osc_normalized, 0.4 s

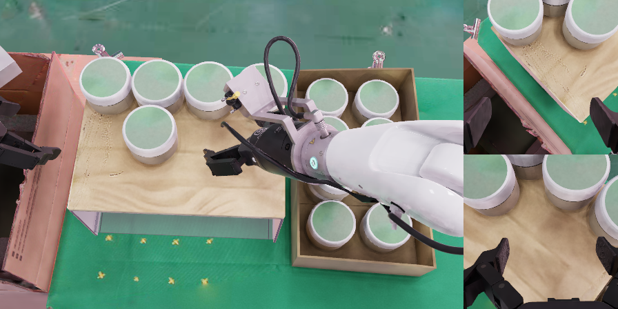R 572 41 241, 44 44 -78, 65 -75 -6, 96. L 546 327 295, 33 -33 -88, -69 -72 0, 96. Camera 235 28 969, 39 1 -92, 4 -100 0

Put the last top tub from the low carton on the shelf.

[-0.011, -0.290, -0.086, -0.065, 0.071, -0.111, -1.00, 0.000, 0.000, 0.000, 0.000, 0.000, 0.000, -1.00]
